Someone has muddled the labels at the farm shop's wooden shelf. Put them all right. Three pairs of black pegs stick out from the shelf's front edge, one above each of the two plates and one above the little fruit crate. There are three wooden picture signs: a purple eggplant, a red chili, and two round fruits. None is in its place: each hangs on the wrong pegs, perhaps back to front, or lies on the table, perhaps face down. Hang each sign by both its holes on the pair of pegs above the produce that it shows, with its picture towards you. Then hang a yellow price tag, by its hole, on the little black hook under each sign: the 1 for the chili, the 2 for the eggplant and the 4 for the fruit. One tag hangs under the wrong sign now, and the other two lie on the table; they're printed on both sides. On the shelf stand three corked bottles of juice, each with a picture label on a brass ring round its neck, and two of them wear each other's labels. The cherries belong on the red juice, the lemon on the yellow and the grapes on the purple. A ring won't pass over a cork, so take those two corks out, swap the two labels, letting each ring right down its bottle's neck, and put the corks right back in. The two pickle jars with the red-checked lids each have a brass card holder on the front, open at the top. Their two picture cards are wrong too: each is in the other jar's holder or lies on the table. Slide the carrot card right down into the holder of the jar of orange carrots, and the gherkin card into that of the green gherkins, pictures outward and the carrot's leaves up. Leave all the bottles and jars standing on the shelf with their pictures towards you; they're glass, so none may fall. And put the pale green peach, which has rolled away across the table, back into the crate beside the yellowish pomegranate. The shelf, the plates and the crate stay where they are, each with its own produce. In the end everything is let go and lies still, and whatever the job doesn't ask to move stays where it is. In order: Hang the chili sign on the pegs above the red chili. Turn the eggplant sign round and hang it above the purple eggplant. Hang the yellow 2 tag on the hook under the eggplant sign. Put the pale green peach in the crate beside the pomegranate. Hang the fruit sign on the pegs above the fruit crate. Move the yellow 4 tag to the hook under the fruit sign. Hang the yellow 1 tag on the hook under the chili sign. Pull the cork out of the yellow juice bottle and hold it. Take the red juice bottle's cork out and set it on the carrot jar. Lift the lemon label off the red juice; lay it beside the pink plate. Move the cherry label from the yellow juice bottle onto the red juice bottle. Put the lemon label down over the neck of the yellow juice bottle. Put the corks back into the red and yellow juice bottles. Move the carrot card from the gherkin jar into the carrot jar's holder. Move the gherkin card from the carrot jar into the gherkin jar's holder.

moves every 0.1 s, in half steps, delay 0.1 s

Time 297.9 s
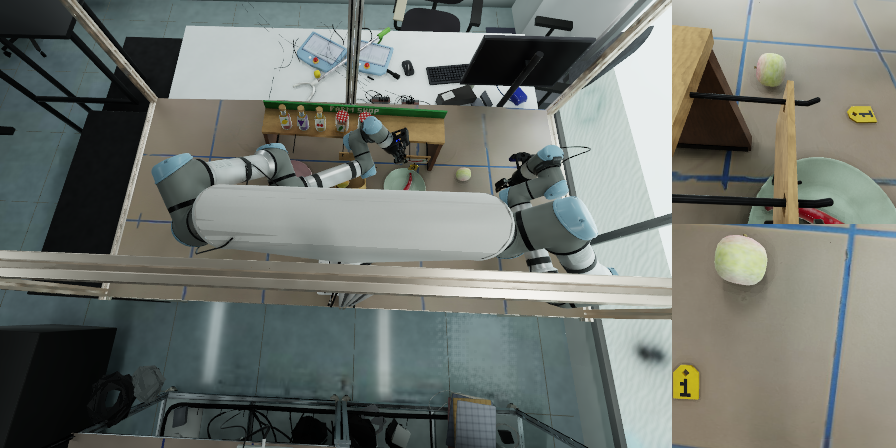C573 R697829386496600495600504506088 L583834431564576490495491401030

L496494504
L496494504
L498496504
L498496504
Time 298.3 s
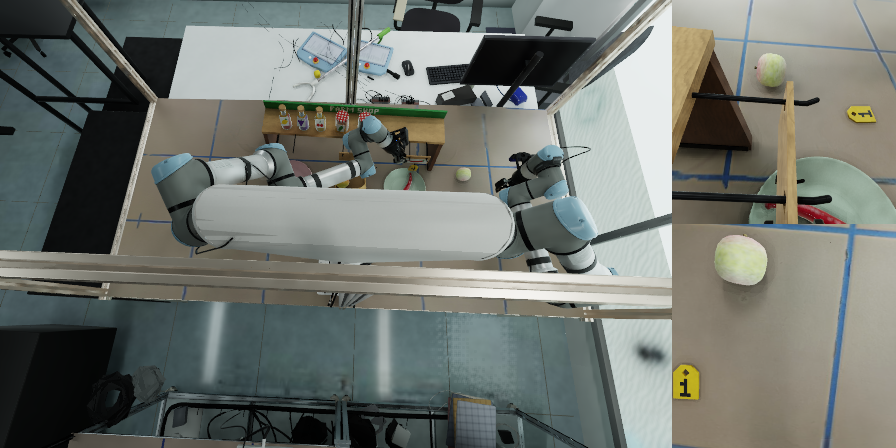C573 R697829386496600495600504506088 L583833432564576490495491401030

L498498504
hold
hold
hold
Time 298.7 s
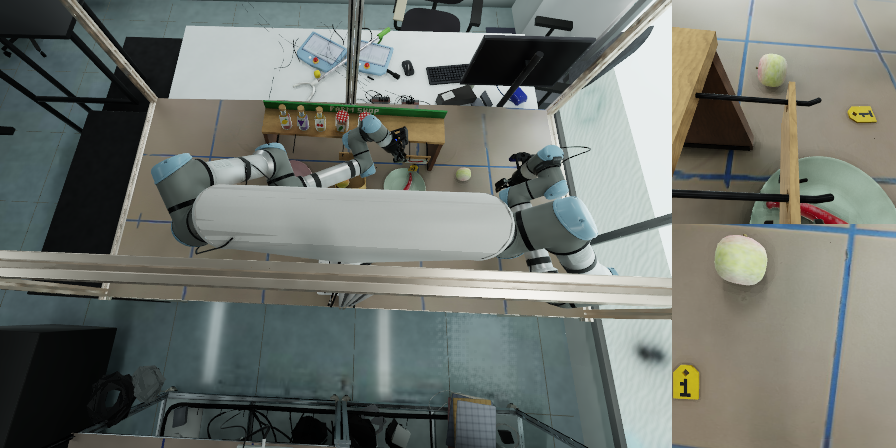C573 R697829386496600495600504506088 L582832432564576490495491401030

L496498502
L481488511
L455474522
L426456536502502500500
L392436545504502500500
L362416549
L336398546506500500500
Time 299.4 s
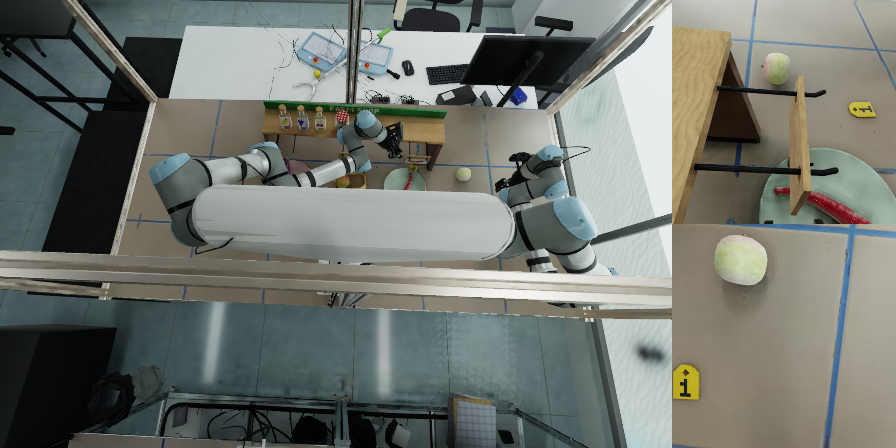C573 R697829386496600495600504506088 L573827437564577490494492401030

L314382537506500500500
L299372524508500500500
L292366508508500500500
L293364490506500500500
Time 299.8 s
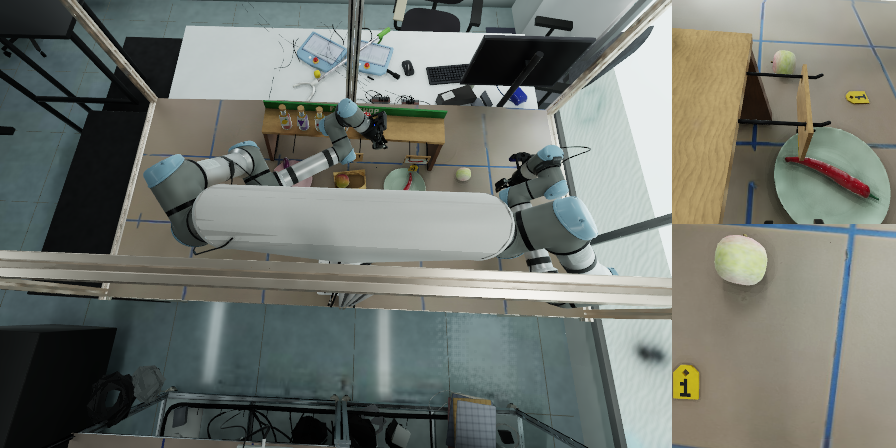C573 R697829386496600495600504506088 L551813442564577492494494400030

L303370478506502500500
L324382467
L352400465
L390426469
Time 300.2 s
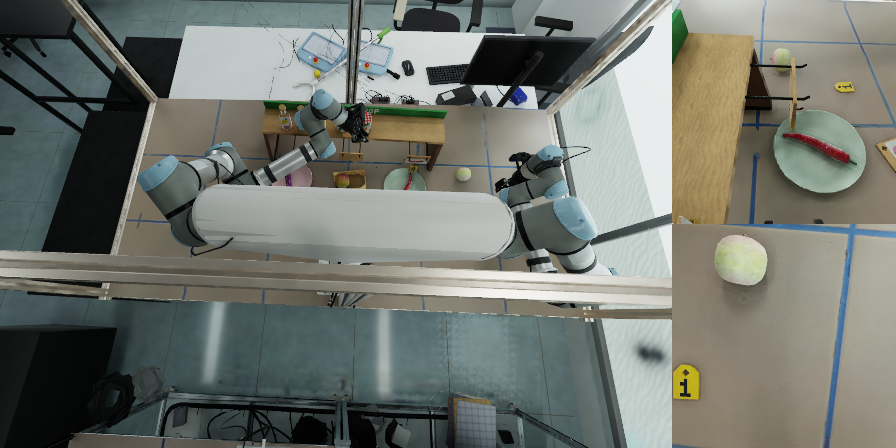C573 R697829386496600495600504506088 L528798440564577493494497400030

L429452478
L459472486
L480486491
L490494495
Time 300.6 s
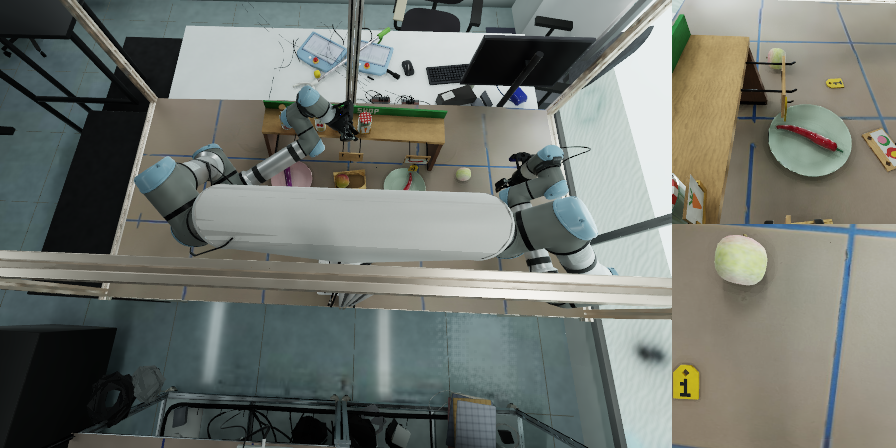C573 R697829386496600495600504506088 L519792437564577494494497400030

L496498498
hold
hold
L504502502
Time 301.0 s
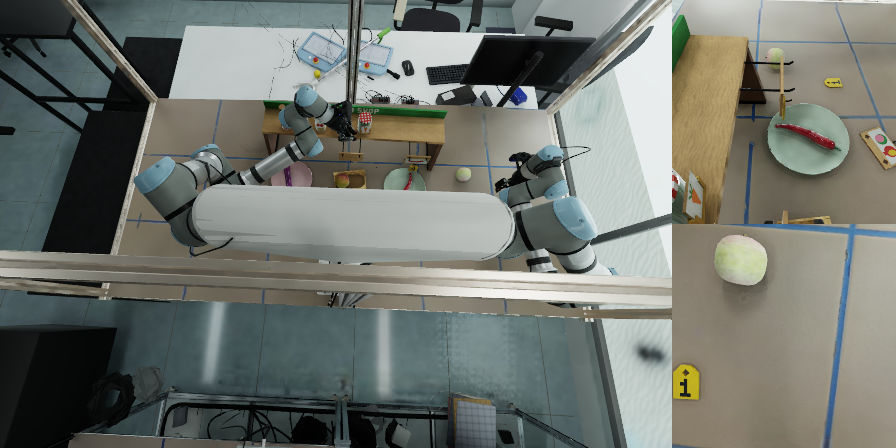C573 R697829386496600495600504506088 L518791437564577494494497400030

L504502502
L504502502
L504502500
L504500500
L504500498
hold
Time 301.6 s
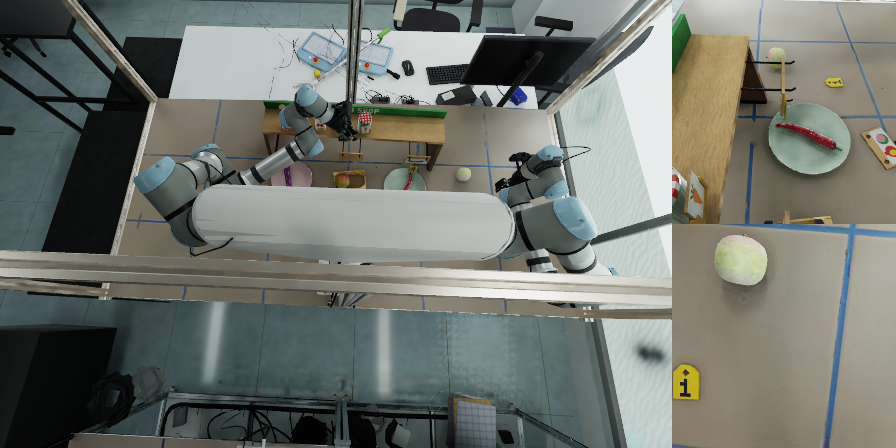C573 R697829386496600495600504506088 L519792437564577494494497400030

L488520501502500500500
L454574510
L407642517504500500500
L359702517
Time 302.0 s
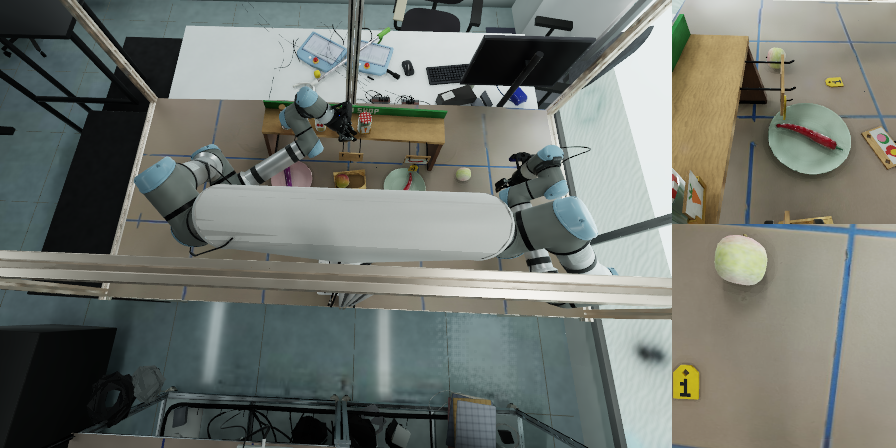C573 R697829386496600495600504506088 L517796437564577494493498400030

L374674512
L362678505504500500500
L380644498
L410606496
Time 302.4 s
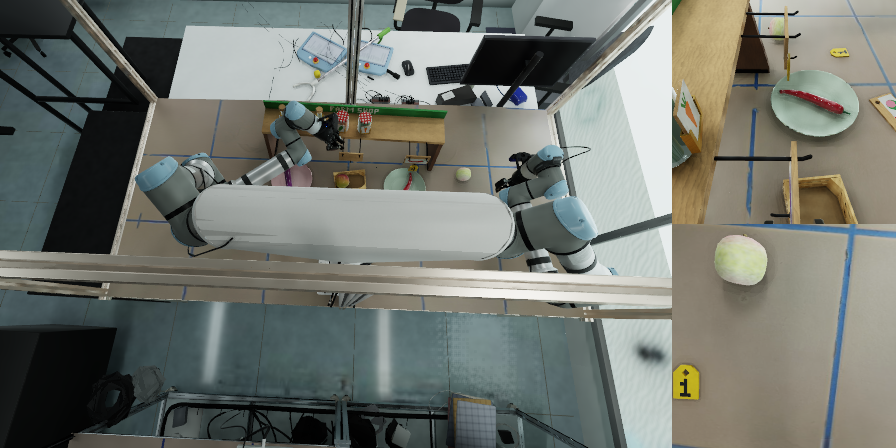C573 R697829386496600495600504506088 L501818439564577495493500400030

L438568497
L464538498
L480520499
L488510501
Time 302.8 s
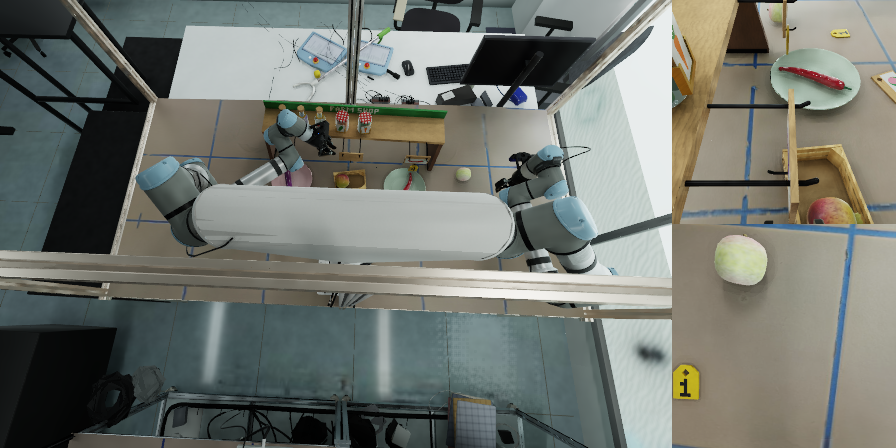C573 R697829386496600495600504506088 L495825438564576496493500400030

L492506500
L494504500
L496502500
hold
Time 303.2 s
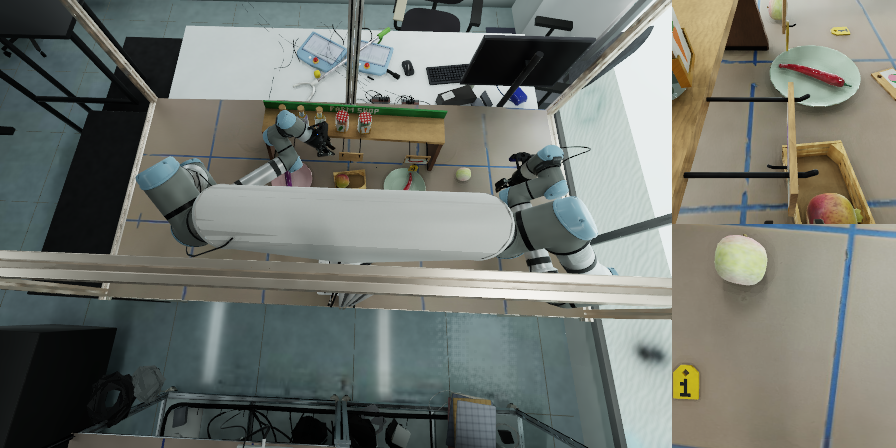C573 R697829386496600495600504506088 L494826438564577496493500400030

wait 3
L510506500
L518514499
L528522499
L536528496
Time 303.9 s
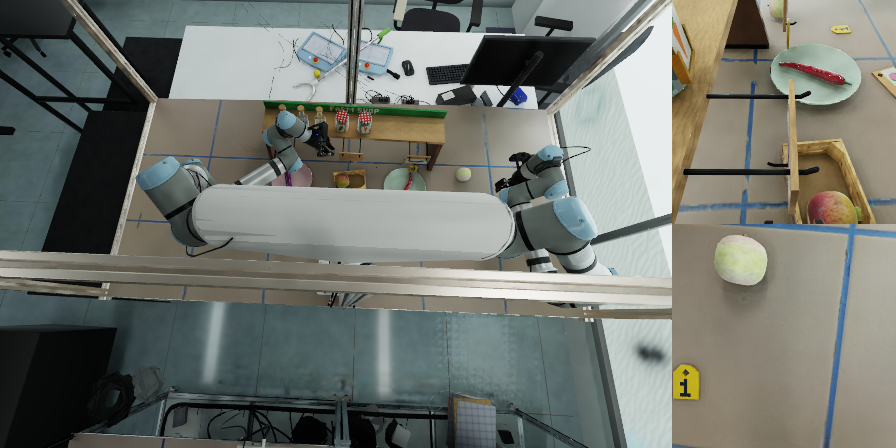C573 R697829386496600495600504506088 L494827439564577496493500400030

L538530496
L540532496
L540532496
L540532496
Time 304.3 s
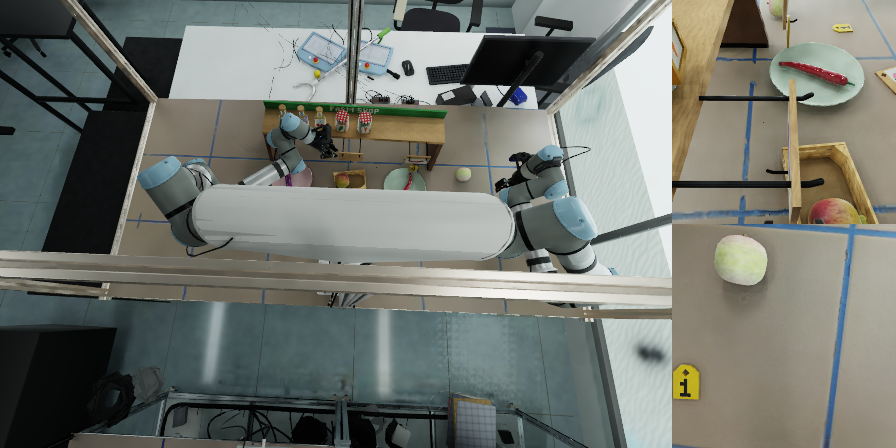C573 R697829386496600495600504506088 L498831438564577496493500400030

L536528496
L530522497
L524518497
L520516497
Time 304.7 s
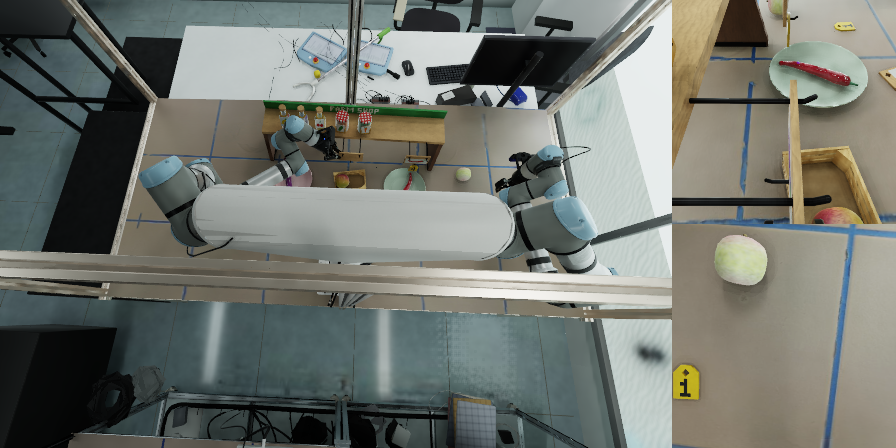C573 R697829386496600495600504506088 L502835438564577496493500400030

L516512499
L512508499
L508504500500500502470
L506500500500500502470
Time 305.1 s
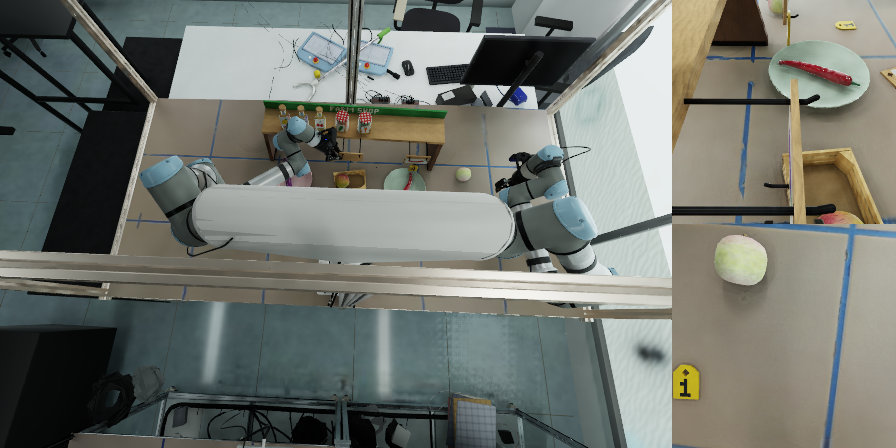C573 R697829386496600495600504506088 L503836438564577496493500400030

L504500498500500502470
L504498498
L504498498500500500481
L502498498500500498493
